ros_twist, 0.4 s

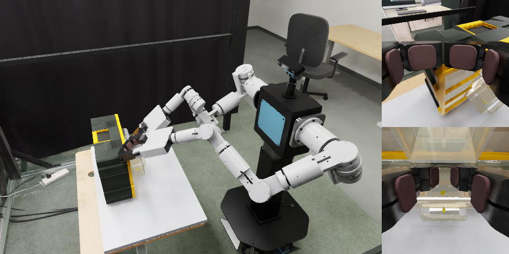R 797 -241 195, 75 0 -66, -2 -100 -2, 32. L 861 -78 323, 80 -47 -37, -52 -86 -2, 0. Base. Camera 892 1024 1174, -28 -78 -56, -94 34 0

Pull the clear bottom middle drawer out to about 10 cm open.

right_twist: {linear: {x: -0.042, y: -0.001, z: 0.037}, angular: {x: -0.01, y: -0.04, z: 0.01}}
right_gripper: {position: 0.036}
left_twist: {linear: {x: 0.000, y: 0.000, z: 0.000}, angular: {x: 0.00, y: 0.00, z: 0.00}}
left_gripper: {position: 0.000}
cmd_vel: {linear: {x: 0.000, y: 0.000}, angular: {z: 0.000}}
